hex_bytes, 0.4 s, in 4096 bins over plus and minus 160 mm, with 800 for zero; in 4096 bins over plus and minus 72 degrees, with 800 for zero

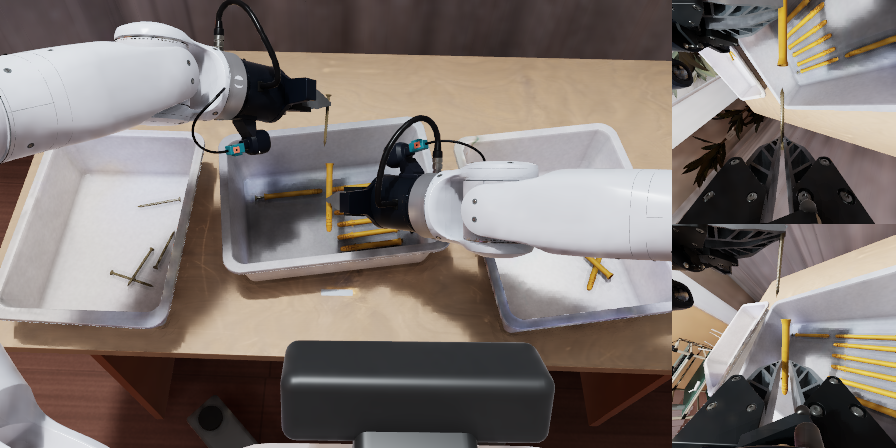R -2 702 457, -71 58 41, 71 58 40, 7. L -17 623 567, 72 58 39, -70 59 41, 3. Camera 835, 0 86 51, 100 0 0

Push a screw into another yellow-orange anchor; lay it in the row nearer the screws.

7F27F280B8047FF805FFF8357F17FE800800800FFF
